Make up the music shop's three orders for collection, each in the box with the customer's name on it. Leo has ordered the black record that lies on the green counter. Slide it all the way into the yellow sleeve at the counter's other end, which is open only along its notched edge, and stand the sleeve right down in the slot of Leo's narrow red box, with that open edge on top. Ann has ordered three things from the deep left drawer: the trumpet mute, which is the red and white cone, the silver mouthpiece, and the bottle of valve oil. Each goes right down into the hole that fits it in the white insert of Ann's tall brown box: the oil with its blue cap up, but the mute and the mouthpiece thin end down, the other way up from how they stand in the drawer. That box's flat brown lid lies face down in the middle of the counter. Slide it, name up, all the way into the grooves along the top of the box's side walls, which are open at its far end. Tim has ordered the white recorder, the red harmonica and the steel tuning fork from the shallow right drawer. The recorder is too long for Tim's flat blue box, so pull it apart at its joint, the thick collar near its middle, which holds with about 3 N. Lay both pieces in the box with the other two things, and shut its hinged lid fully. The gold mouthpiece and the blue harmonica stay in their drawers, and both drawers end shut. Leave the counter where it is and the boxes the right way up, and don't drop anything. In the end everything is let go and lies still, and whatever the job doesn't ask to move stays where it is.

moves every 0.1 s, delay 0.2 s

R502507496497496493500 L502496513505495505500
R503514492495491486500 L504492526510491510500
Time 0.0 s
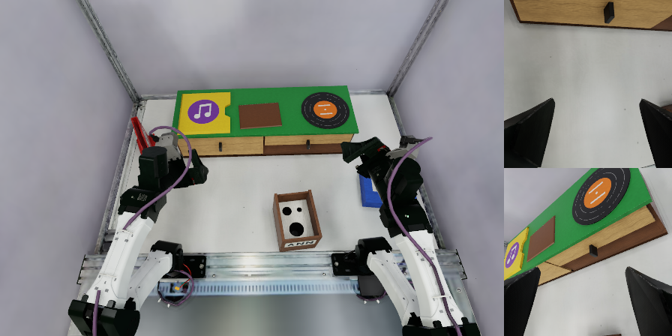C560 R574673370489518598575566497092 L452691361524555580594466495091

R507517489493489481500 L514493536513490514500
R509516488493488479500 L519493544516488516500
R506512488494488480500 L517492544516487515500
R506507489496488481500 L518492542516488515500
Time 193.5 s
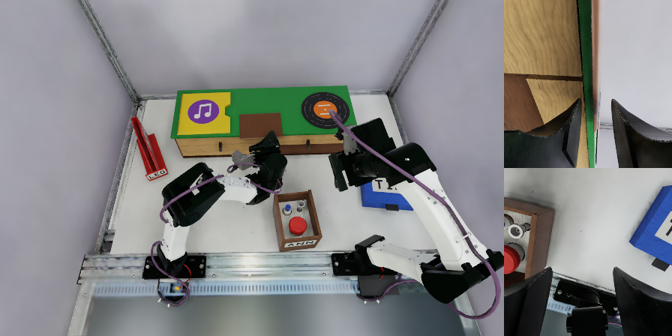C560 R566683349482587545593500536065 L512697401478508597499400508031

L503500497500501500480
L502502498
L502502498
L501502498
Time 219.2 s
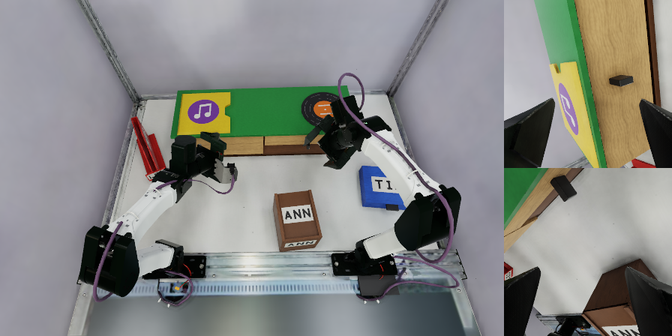C560 R552698381481587545565546439092 L466696389551551569485585449091

R529479565524528517500 L472499516491470510500
R529481563524528517500 L474501515492471510500
R531484561523528517500 L475502513492471510500
R530489556521525514500 L481503513494475509500
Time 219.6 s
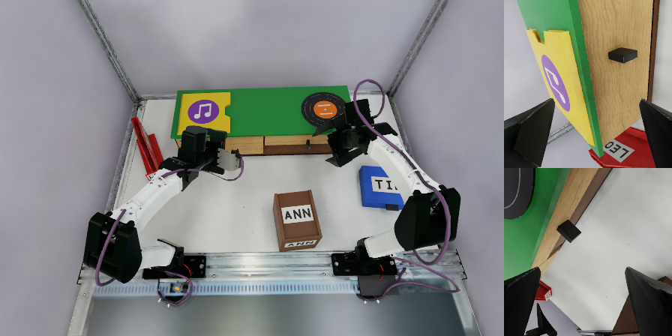C560 R559702390482583553541556428092 L460698393527563573491577437091

R529491551519521510500 L487501513495479507500
R525491546517517507500 L491498512498484506500
R520489546516512504500 L494495514500489504500
R517488545515509501500 L496494514501492502500
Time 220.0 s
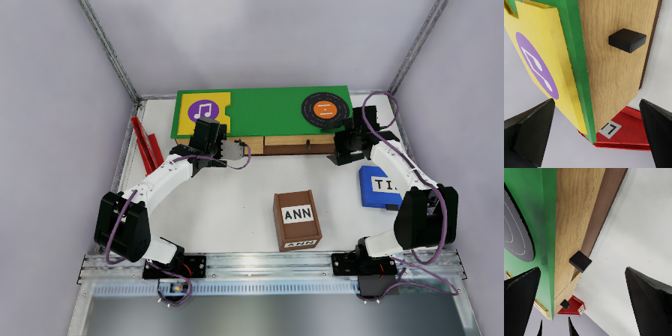C560 R564705396484578560519562424092 L455701397506571570498571429091

R515486544514506500500 L498493515502495501500
R515486540513505498500 L499492514502496500500
R516486536512505498500 L499492514503497500500
R516484534512505497500 L499492513503497500500
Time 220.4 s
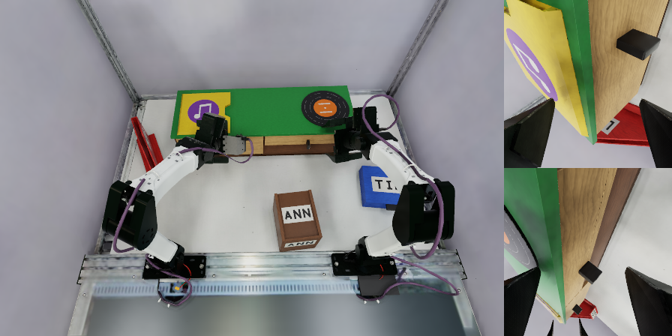C560 R563707399483577562514564424092 L455702400500572569500569428091

R516484533512505497500 L499492514503498500500
R517484533512505497500 L498492515503498500500
R517484533512505497500 L498490514504498500500
R517484532512505496500 L498490511504498500500
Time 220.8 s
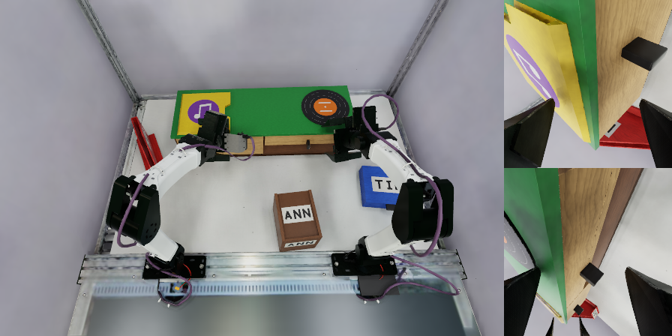C560 R563707400482577562513564424092 L455703402499573569500569427091

R515484530512505496500 L499489508504499500500
R513484526511504496500 L499488508504499499500
R512484524511504497500 L499488507504499499500
R511484521510503497500 L499488507504499499500
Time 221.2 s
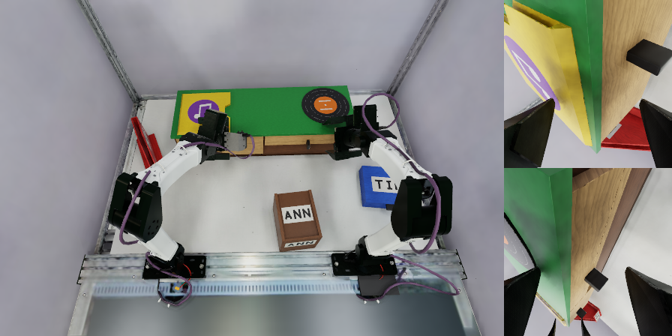C560 R565707403484576563513565425092 L455704403499573568501568427091

R509484519510502498500 L499490506504499500500
R504484515509501499500 L499494504
R500486511507499499500 L500496503
R497491506505498500500 L500496503
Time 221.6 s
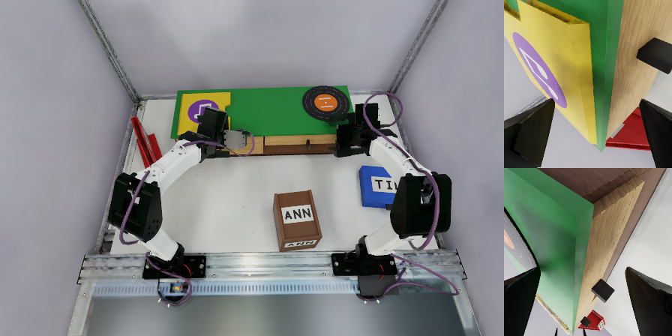C560 R568706407488573567511568428092 L455702404498572570501570428091

R497495501 L501497502
R497499499 L501498502
R497501497
R497501496
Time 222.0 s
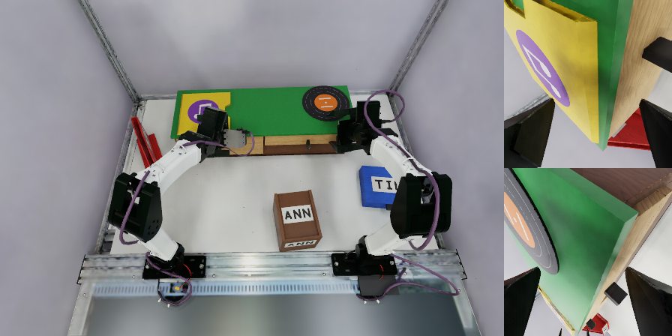C560 R568703409488569571512572432092 L454701405498571571502571429091

R497502496
R497502496
R498502496
R499502497
R499502497
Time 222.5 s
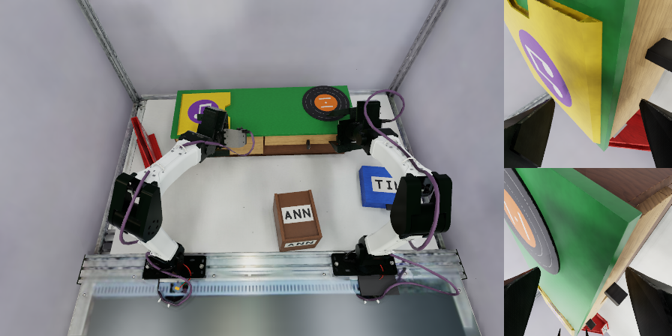C560 R568703409488569571512572432092 L455701405498570571502571430091

R499502497
R500502497
R500502497
R500502497
R500502497
R500502498
R501501498
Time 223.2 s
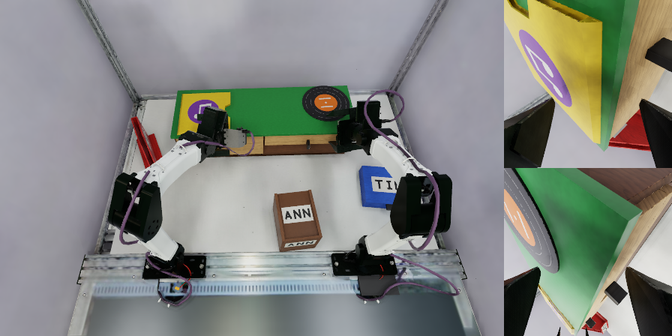C560 R568703409487569571512572432092 L455701405498570571502571430091

hold
hold
hold
hold
hold
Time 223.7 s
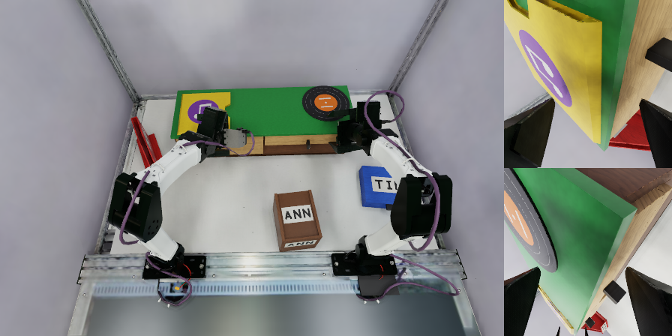C560 R568703408487570571512572431092 L455701405498570571502571430091

R499491489501496494500 L500507499
R499481478502492487500 L500514499
R500480478502492488500 L500515499
R500472484503491485500 L499524494495501501500
R499472491502490482500 L497532488491501502500
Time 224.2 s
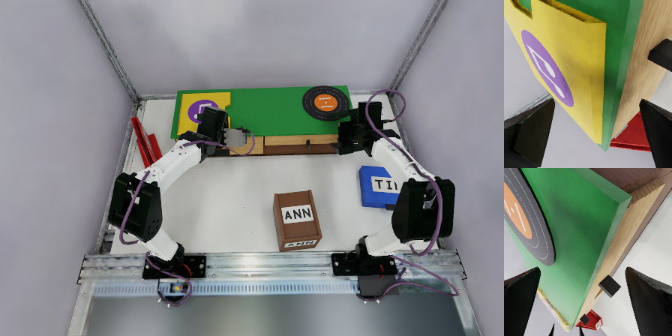C560 R568698404488569572519572434092 L455700406499569573502573431091

R499468504502488479477 L497539482487501503500
R499456516504486477477 L496544477485502503500
R501456530506485476483 L496538479486502502500
R501468537503486475500 L496532481488501502500
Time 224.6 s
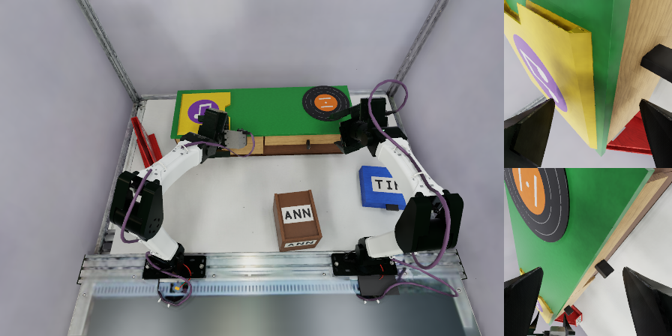C560 R568688402490568573537571440070 L455705405497571570501570429091

R501489528500489480500 L497529482489501501500
R500496530499489480500 L497529475489501501500
R501495534500489480500 L497529468489501501500
R500490533502491483500 L497529468489501502500
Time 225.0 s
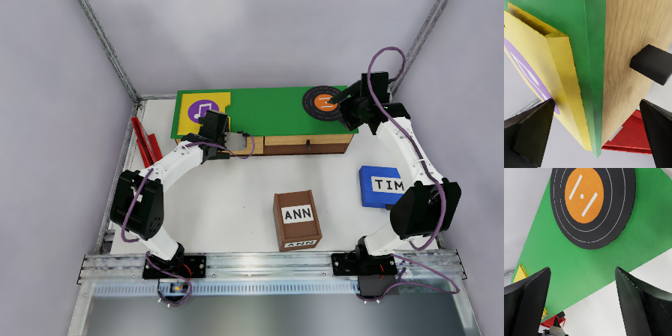C560 R568680411493566575557564449069 L454705405497572569501570428091

R499492539504490482500 L494529463488501502500
R499497539503489480500 L495529459487500502500
R500496535503491483500 L496529461487500502500
R499500541504490482500 L496528459487500502500
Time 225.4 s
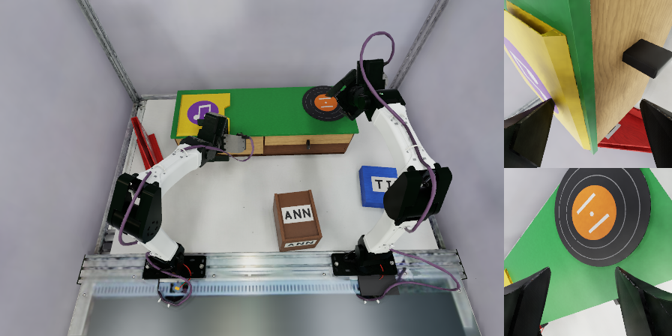C560 R568677421495565576571556457069 L454705402497571570500570429092

R500504541504489481500 L496528458487500502500
R499501537504490484500 L495528460488500502500
R498505541505489482500 L495529458487500502500
R498508542505488481500 L495528458488500502500
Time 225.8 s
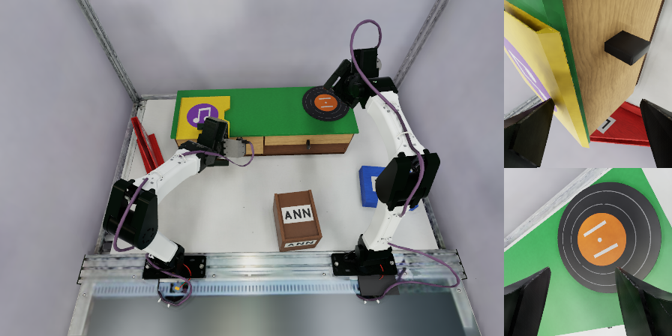C560 R568677433497563578583545467069 L454705397497572570500570428092

R498504537505491484500 L495528462488500502500
R497508541505490482500 L495528466488500502500
R498512542506489481500 L495528472488499502500
R497507537506490484500 L495528475488499502500
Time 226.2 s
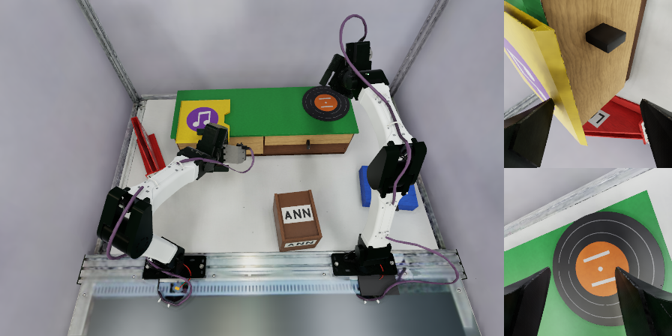C560 R568681442498562578591533476069 L454705392498572570499570428092

R497514538506489483500 L495528475488499502500
R497515542507489481500 L495528475488500502500
R497508538508491485500 L495527477488500502500
R496509537508491485500 L496512483491500501500
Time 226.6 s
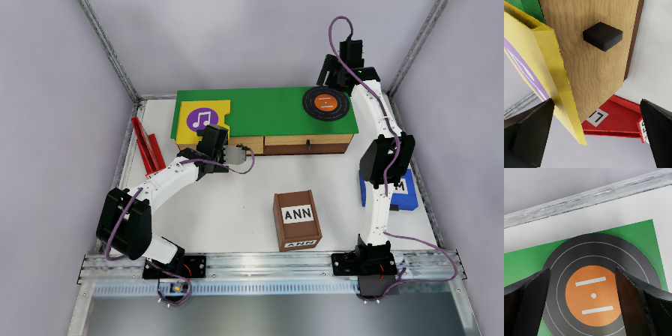C560 R568686451498561579597519488069 L454705391497571570500570429092

R496510534508491486500 L497497489494500501500
R496508537509490485500 L498482494496500500500
R496505532509493488500 L498482495497500500500
R495502523507495492500 L500469493501500499500
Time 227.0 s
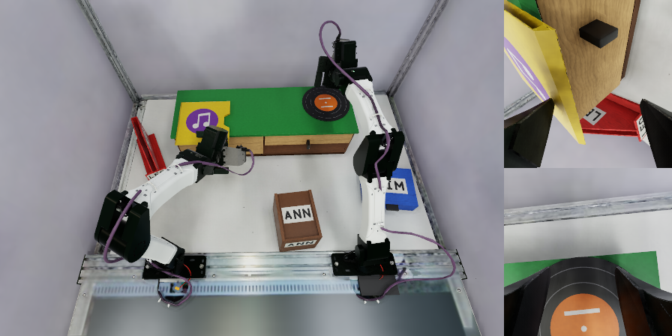C560 R568690459498559581600506498069 L454705389497573569500569427092

R495498515506498496500 L503457491507499497500
R495491513507499498500 L503455492508499497500
R494490513507500499500 L508458486515499496460
R494491512506500499500 L509465480519498497460
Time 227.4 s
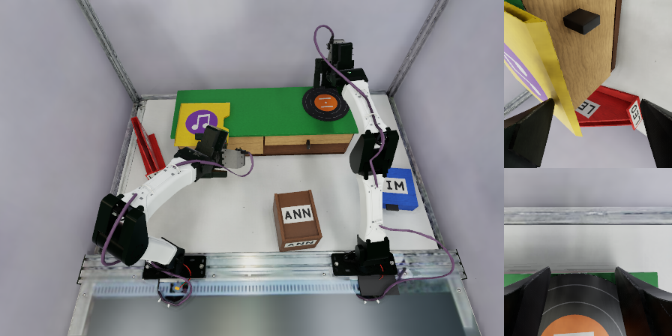C560 R568693462498558581600500502069 L454703384497577564499564423092

R495493510505500500500 L514475482525498498460
R497499507503500500500 L515483490530496498476
R499504503 L517483508535494496480
R501505501 L519479520538493495491
